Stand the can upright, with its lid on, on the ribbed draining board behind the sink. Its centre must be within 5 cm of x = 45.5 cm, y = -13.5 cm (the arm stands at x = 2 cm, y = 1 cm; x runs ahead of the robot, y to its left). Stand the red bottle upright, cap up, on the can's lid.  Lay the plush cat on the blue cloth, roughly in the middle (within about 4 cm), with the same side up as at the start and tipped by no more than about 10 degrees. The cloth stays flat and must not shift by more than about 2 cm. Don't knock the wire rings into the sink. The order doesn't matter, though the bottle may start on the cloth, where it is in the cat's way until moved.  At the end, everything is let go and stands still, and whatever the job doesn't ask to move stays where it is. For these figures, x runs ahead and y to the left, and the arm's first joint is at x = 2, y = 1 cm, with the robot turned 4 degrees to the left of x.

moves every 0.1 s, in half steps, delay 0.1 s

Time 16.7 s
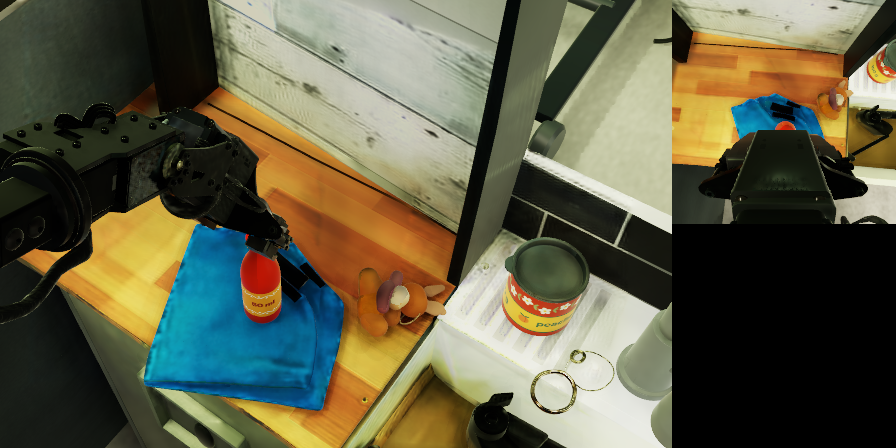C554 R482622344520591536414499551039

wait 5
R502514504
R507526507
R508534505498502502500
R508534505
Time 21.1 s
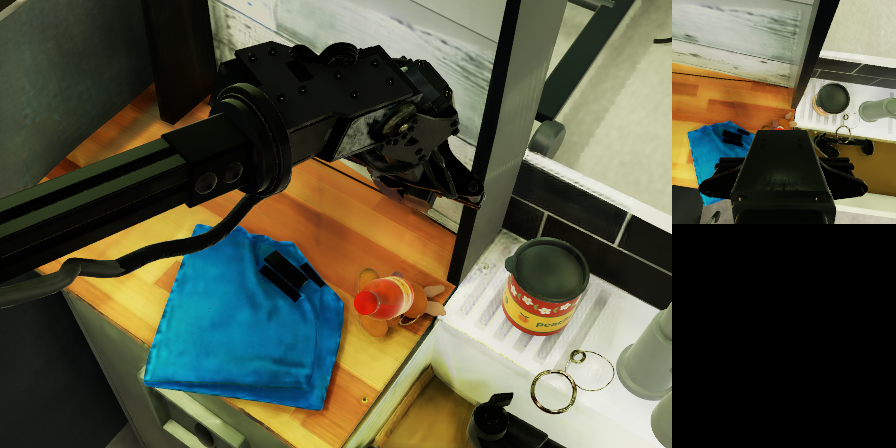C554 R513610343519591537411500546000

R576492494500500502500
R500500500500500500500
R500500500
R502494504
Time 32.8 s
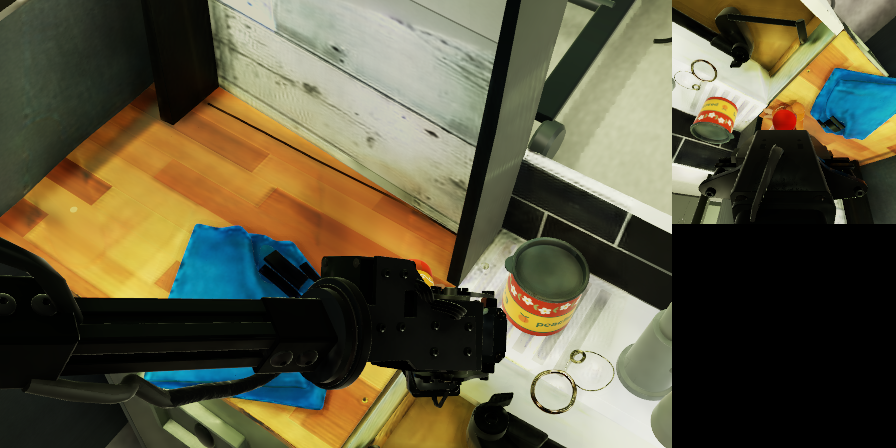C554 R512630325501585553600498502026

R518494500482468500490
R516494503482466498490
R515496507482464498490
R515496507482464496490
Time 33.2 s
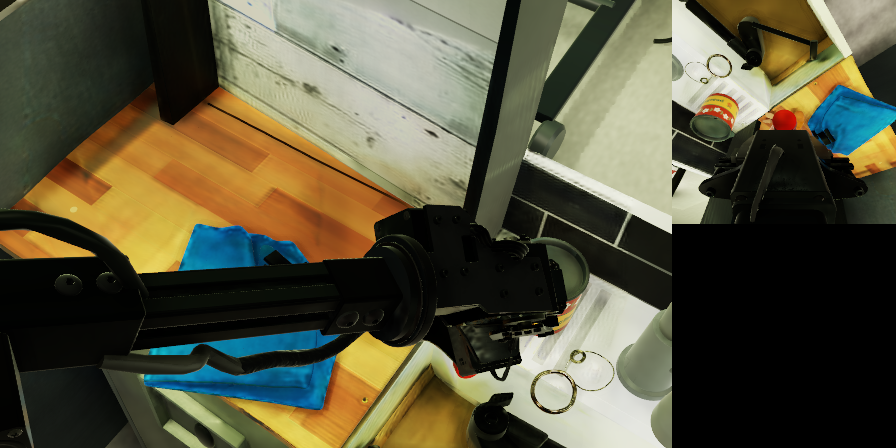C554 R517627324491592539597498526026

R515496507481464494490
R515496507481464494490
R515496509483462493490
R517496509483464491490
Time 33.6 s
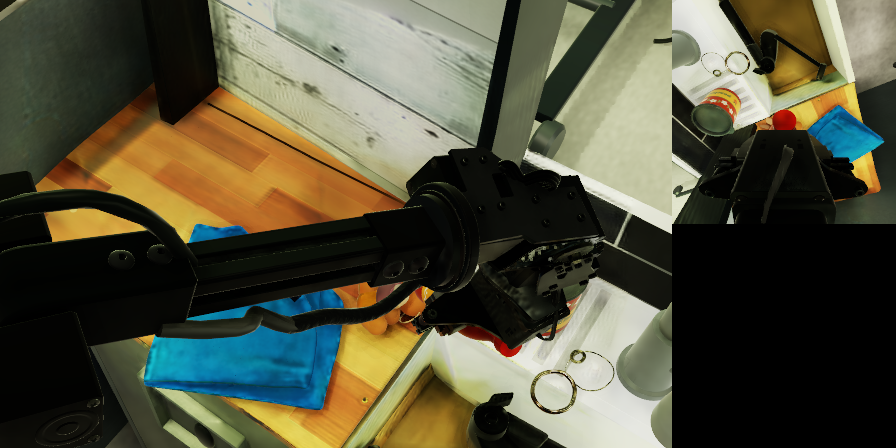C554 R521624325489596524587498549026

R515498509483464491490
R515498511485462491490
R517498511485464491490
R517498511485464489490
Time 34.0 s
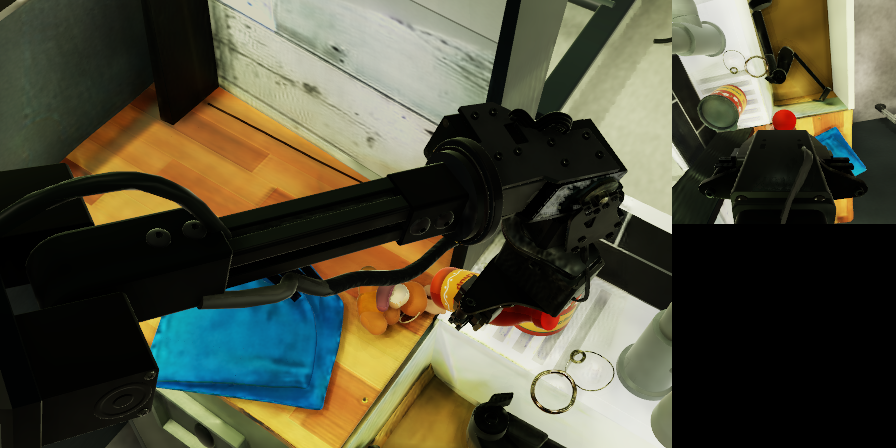C554 R526623326492599511572498569026

R517498509487464487490
R515498511489464487490
R517498513489464487490
R519498512491464485490
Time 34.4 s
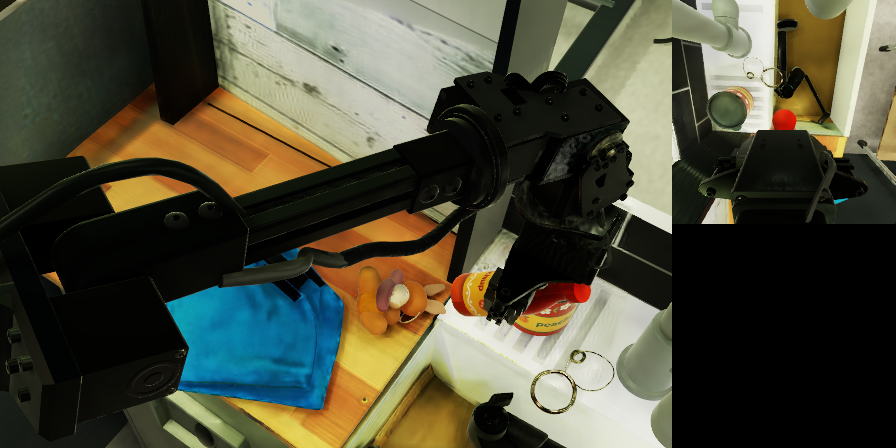C554 R530621327500600502552498585026

R517500513493466485490
R519498514493466483490
R519498514493464483490
R520500518496464482490
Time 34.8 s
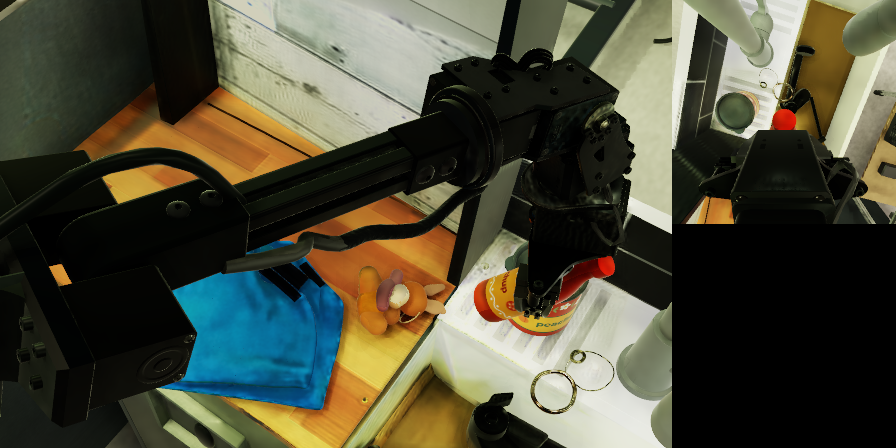C554 R534620328511599497530499595026

R520500518496464482490
R518500519496464482490
R516500519498466482490
R516500521500464482490
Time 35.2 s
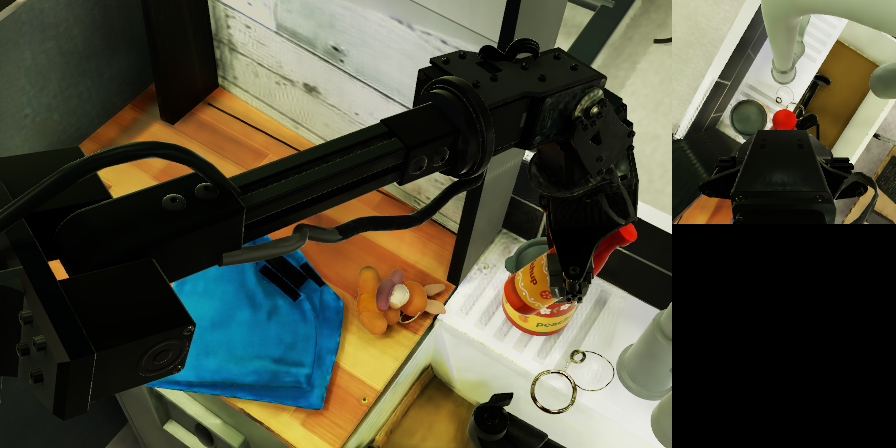C554 R539619332525597501505498600026

R514504519500464482490
R514504519502466482490
R510502519502466482490
R508500521504466482490
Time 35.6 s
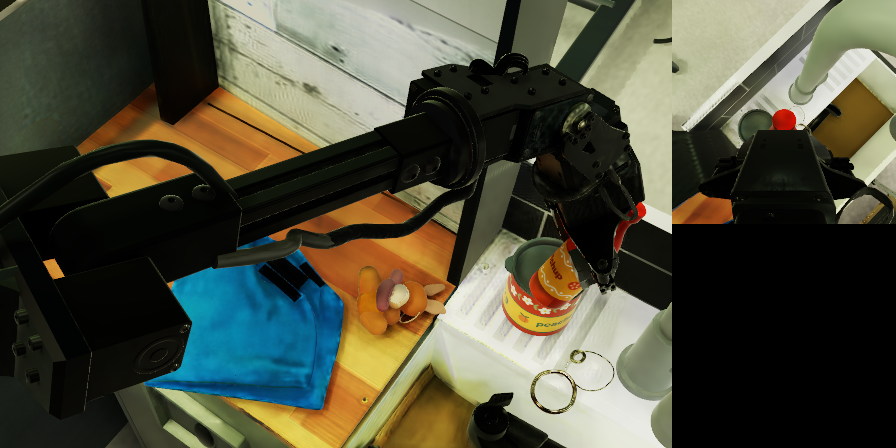C554 R543620336537593509479499598026

R506504524507466483490
R504506526509466485490
R502506524509468485490
R500508520509468485490
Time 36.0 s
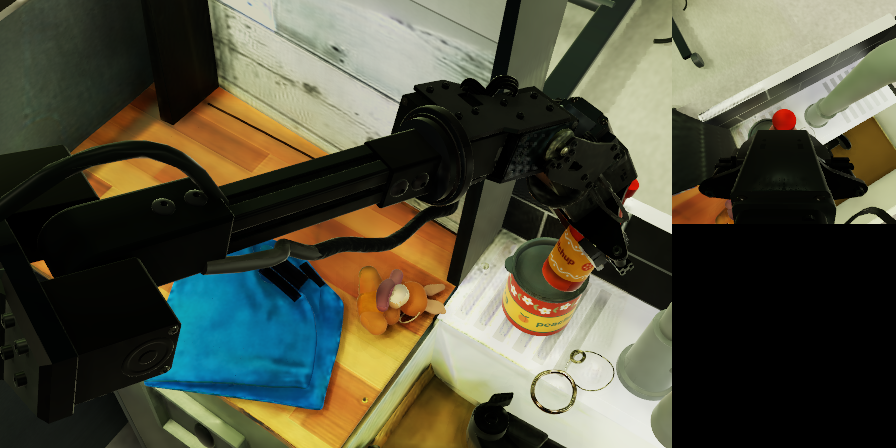C554 R544620340543588521457499590026

R498510518511468485490
R495512514511470485490
R497516508511472487490
R500510500507484493490
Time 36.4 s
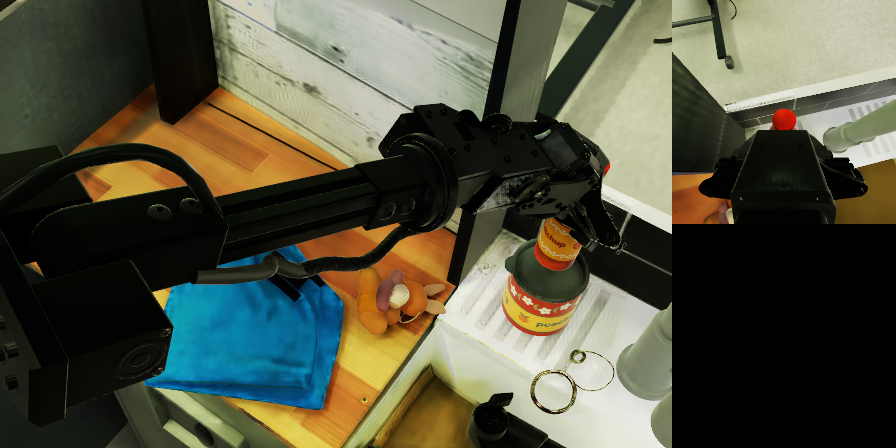C554 R542623347543580542432499573026

R505510492504496498490
R505514492502496496490
R503518494502496498490
R503520494502496500490
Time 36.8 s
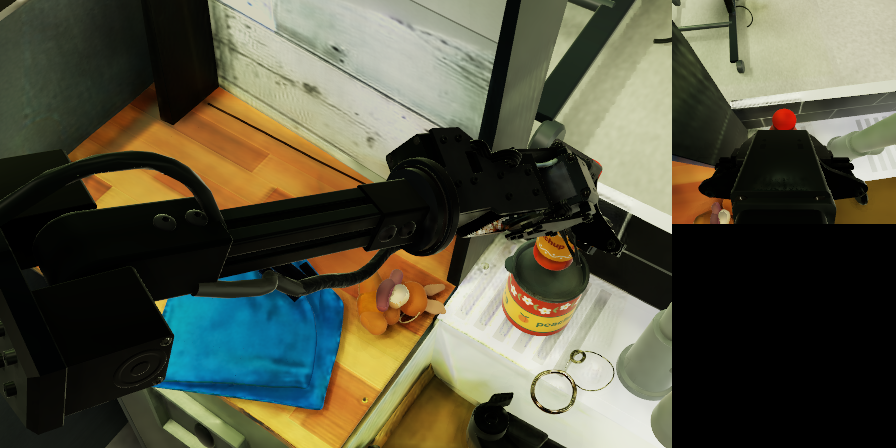C554 R542624347543577548426499567026

R503520494504496500490
R503520492
R503514492
R503508494
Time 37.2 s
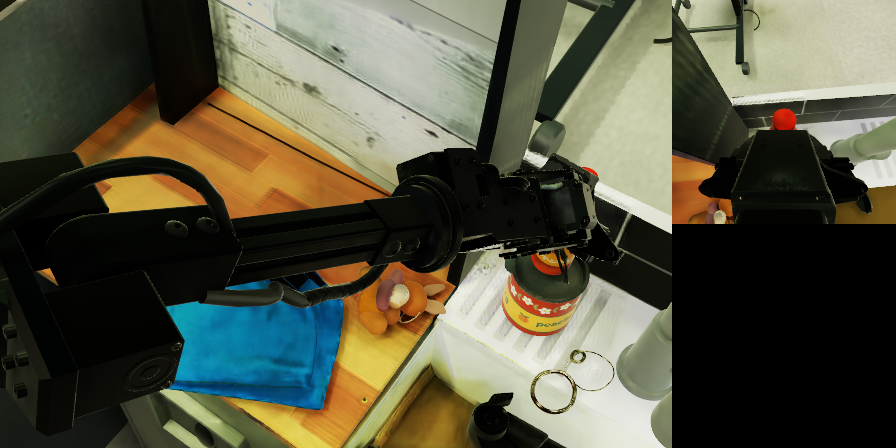C554 R542626347542575551424498565026

R501506494
R503506494
R501506494
R502504496
R502502498
hold
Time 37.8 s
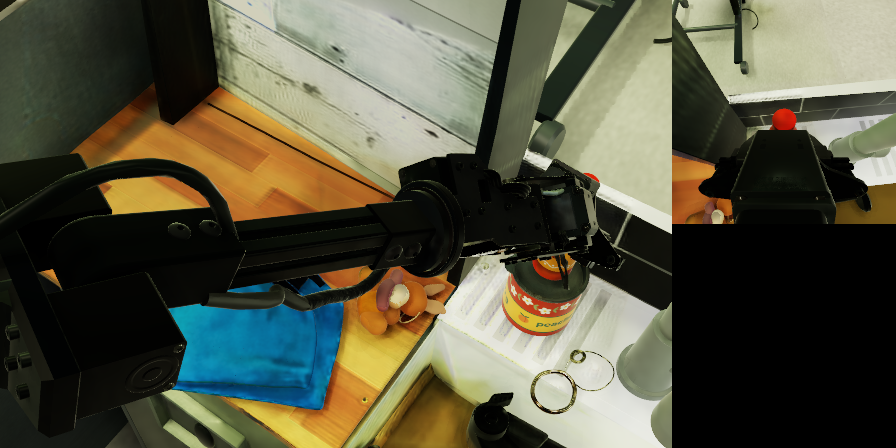C554 R542627346542575551424498565026

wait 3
R500504500
R500506500
R498508502
R498508500
R498508500
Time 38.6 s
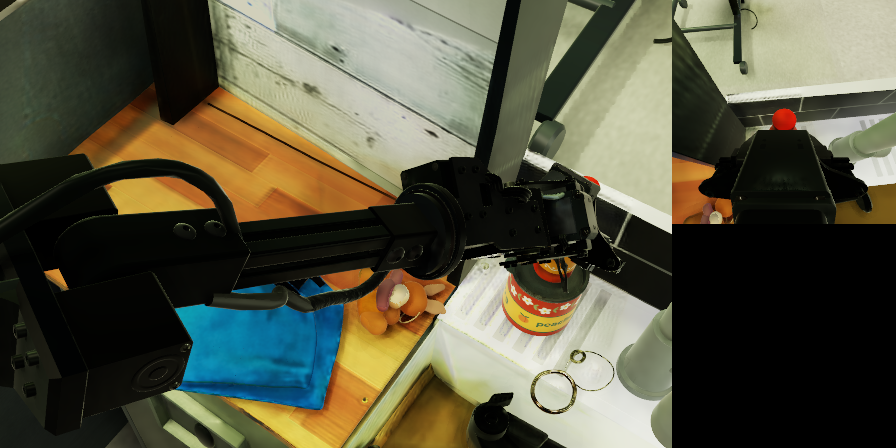C554 R542628346542575551425498566026

R498508500
R498508502
R498506502
R498508500
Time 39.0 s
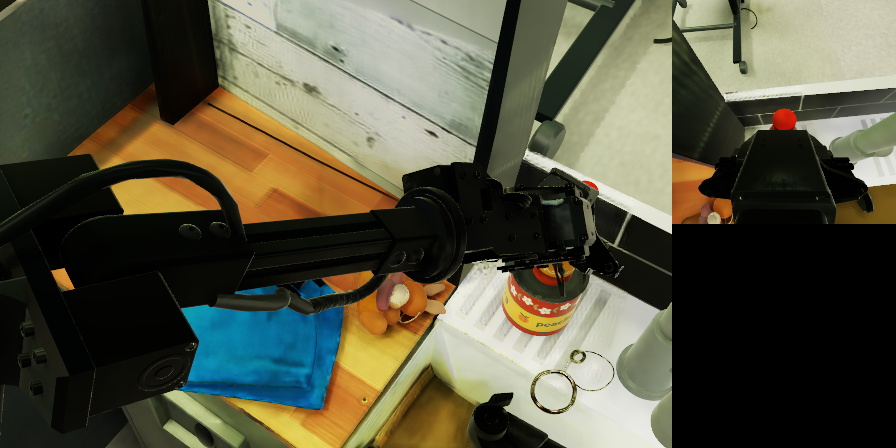C554 R543629346542575551425498566026

R496508502
R496510502
R496512502
R494514501498498500490
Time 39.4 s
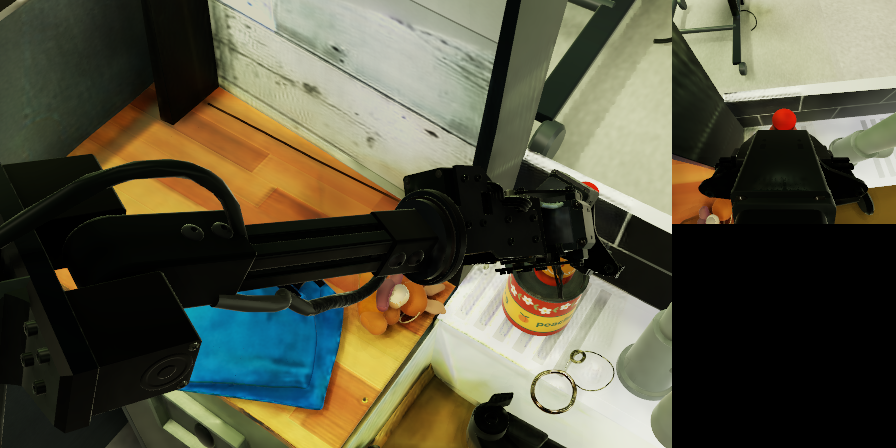C554 R543629347543574551425498566026

R494514502
R492516503
R500500500500500500490
hold
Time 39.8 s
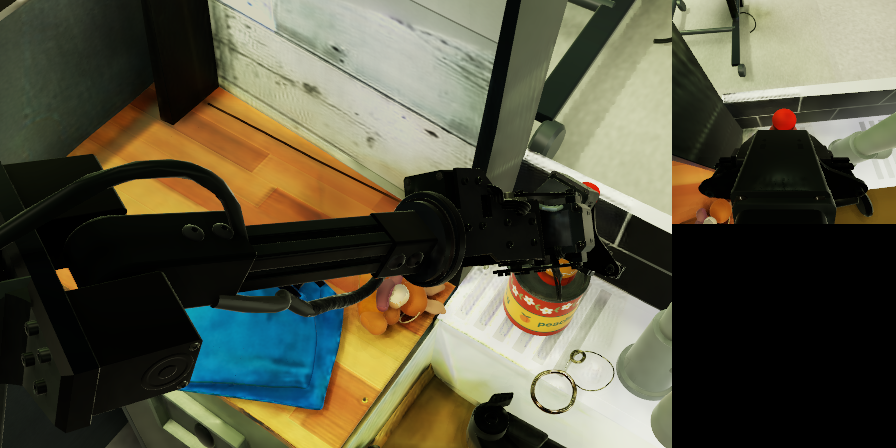C554 R543629346544574551425499566026

R498504500
R496504502
R496504500500498500523
R498504500500498500523
R498504500498500502519
hold
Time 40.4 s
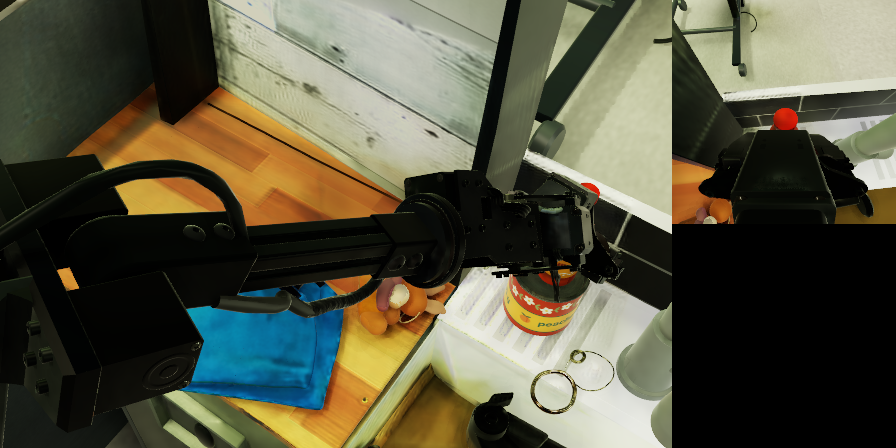C554 R543629347544574551424499566044

hold
hold
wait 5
R487482489
R476462476
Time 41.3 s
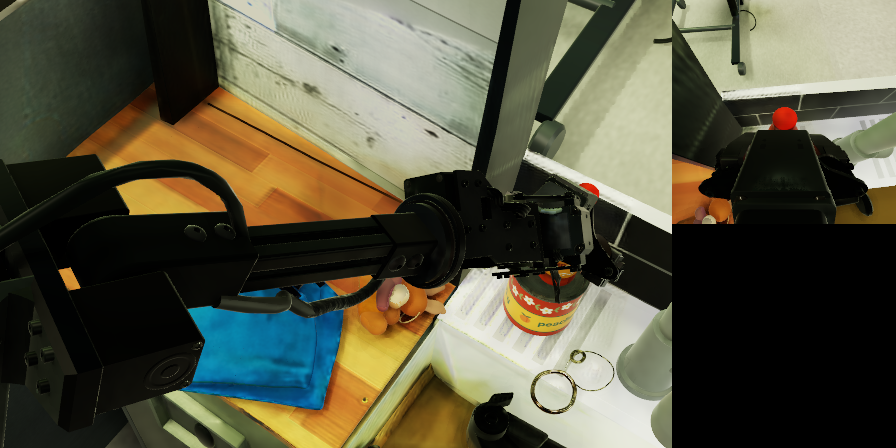C554 R543630346544574550425500566047

R467444467500504500500
R467432461500508500500
R459450471495518506500
R453470486491528511500
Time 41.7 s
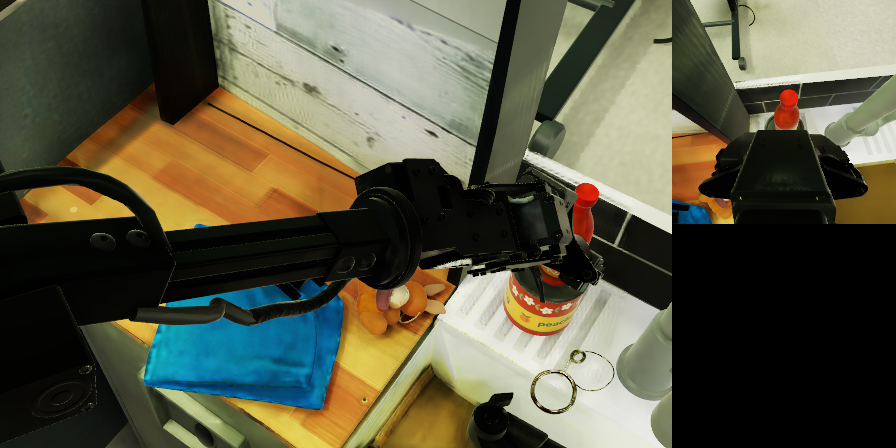C554 R536622340544577546428499570047

R446492503489526513500
R438506521489520515500
R440516527489522517500
R442520531489522517500
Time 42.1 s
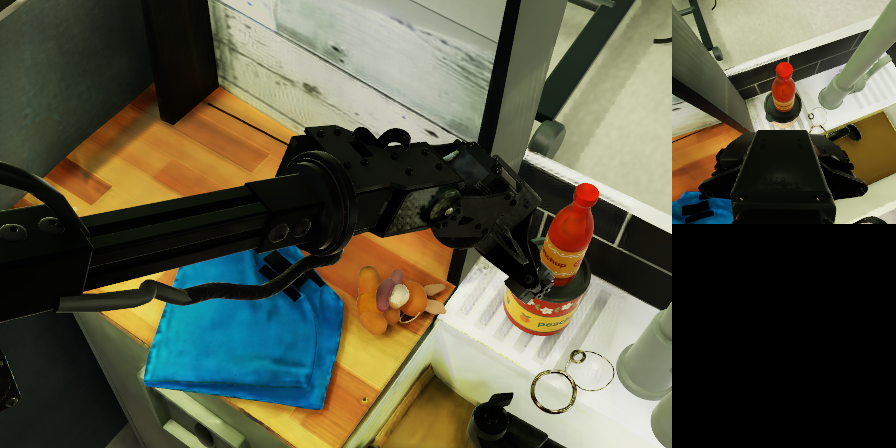C554 R530622337544584531445498584047

R449528532489522517500
R453534532492522519500
R457542532492522521500
R460542529492524521500
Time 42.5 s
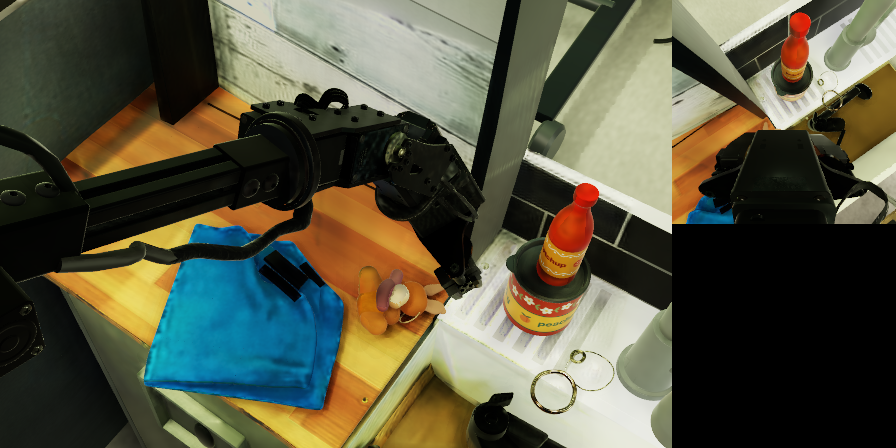C554 R520628341537592515467497594047

R476526520495512512500
R483526515497510510500
R485528511497516512500
R485530511497516512500
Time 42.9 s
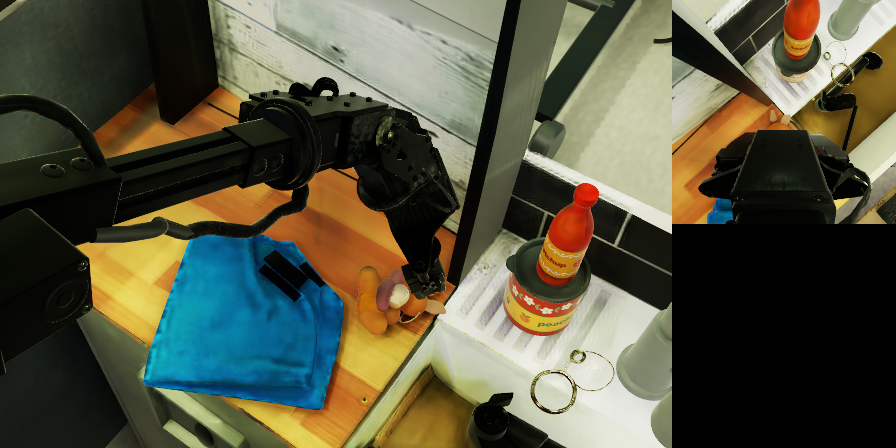C554 R516633344530595509478498598047

R489520509499508508500
R495516508499504506500
R501514506501506506500
R500516504501506506500
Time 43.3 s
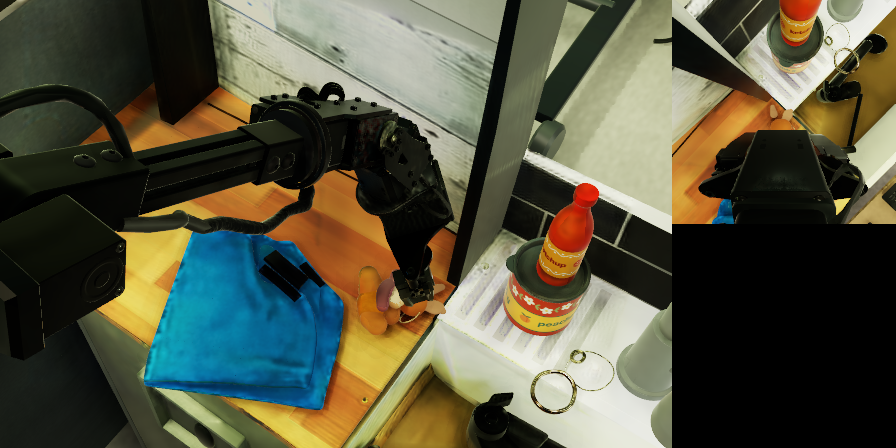C554 R515638345525597505486499599047

R500516502500506504500
R502514502500506504500
R502514504500506504500
R502512502500506504500
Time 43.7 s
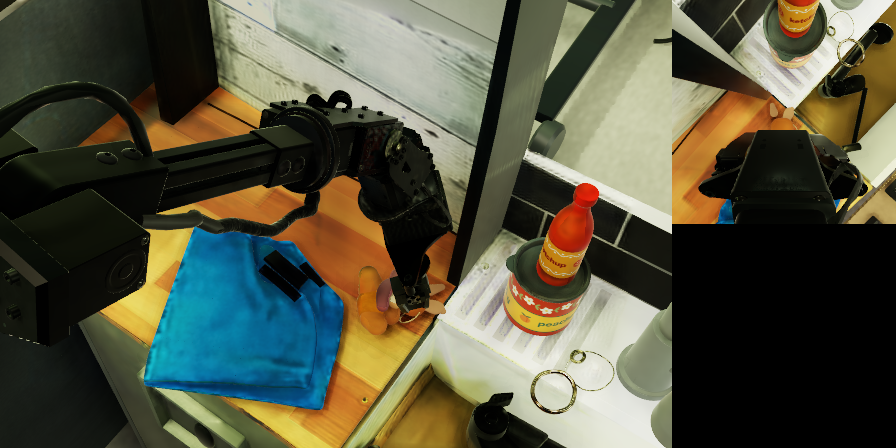C554 R515641345523597503489499599047

R502506502
hold
hold
hold
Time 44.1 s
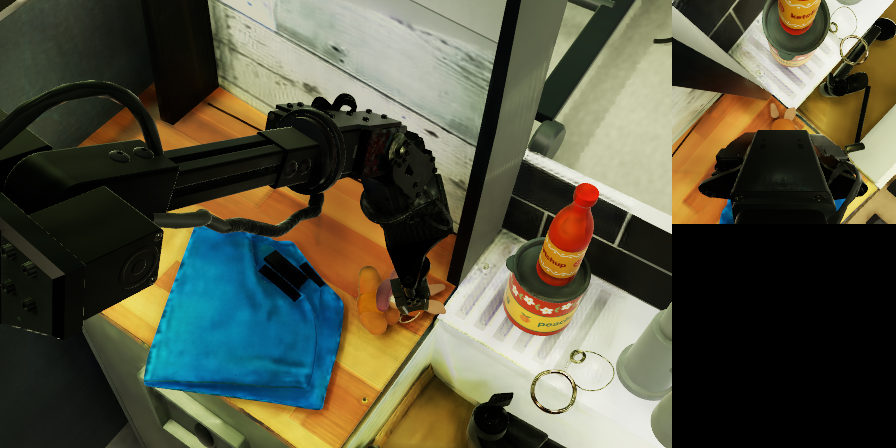C554 R515643346522598503490499599047

hold
hold
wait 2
R504518500
R510536499
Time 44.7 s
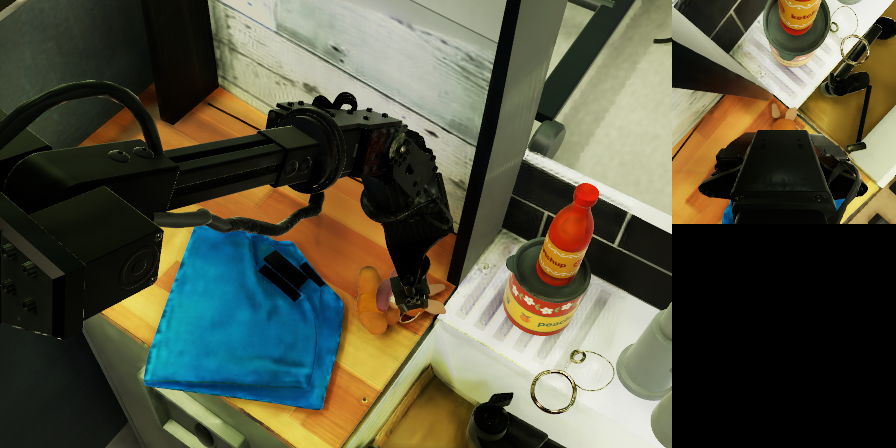C554 R515643346521598503490499600047

R514540501
R514540499500500498500
R514530499
R512526499
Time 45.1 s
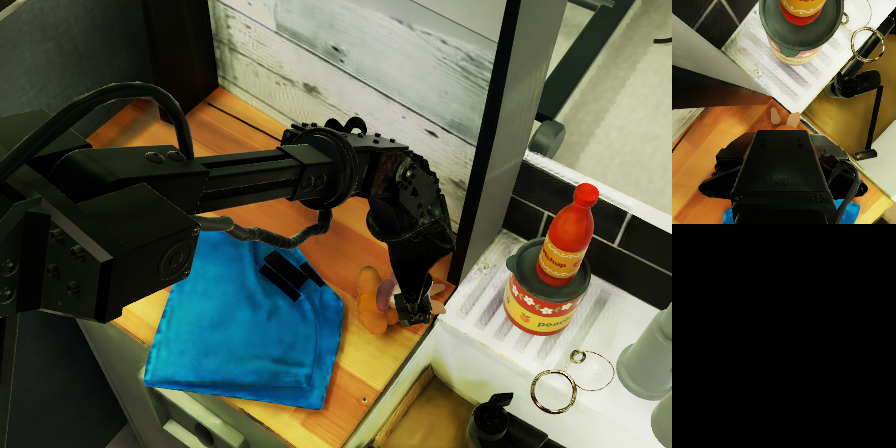C554 R516650347520598503491499600047

R510518497
R508512497
R508506497500500498460
R508500499502500496460
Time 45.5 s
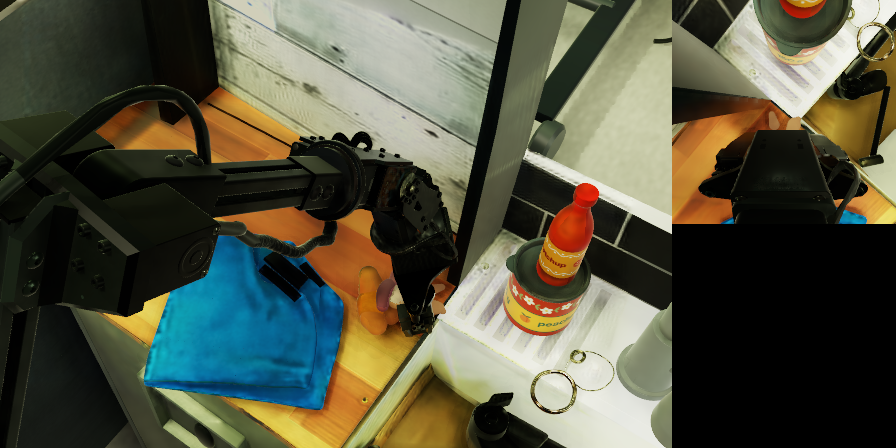C554 R516653346520598503491499600041

R506500499502500496466
R506498499500498498469
R506498498500498498470
R504500496500500498470
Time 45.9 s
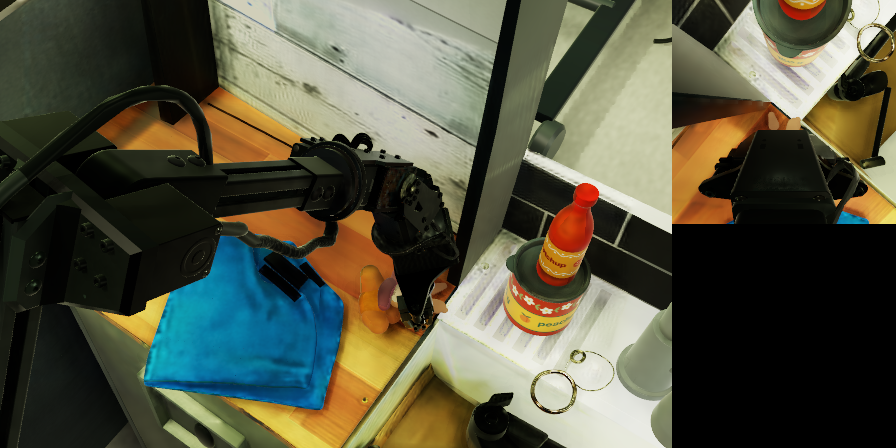C554 R517654347521598503492498600030

R506482499
R504468500
R500446498
R500422500
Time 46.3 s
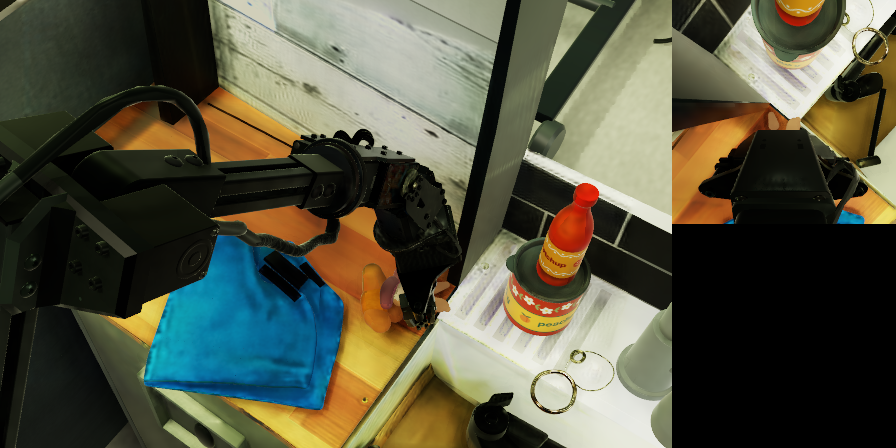C554 R517652346521598503492499600030

R502444502
R502476502
R500494500
hold
